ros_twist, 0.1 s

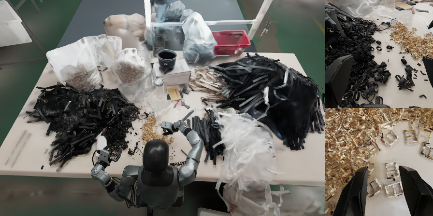R 338 -10 37, 2 65 -76, 100 -6 -3, 35. L 158 281 149, 90 -34 -27, -35 -94 0, 82. Camera -153 -23 1159, 52 3 -85, 6 -100 1

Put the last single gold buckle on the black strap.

right_twist: {linear: {x: -0.001, y: 0.000, z: 0.006}, angular: {x: 0.00, y: 0.00, z: 0.00}}
right_gripper: {position: 0.036}
left_twist: {linear: {x: 0.000, y: 0.000, z: 0.000}, angular: {x: 0.00, y: 0.00, z: 0.00}}
left_gripper: {position: 0.082}
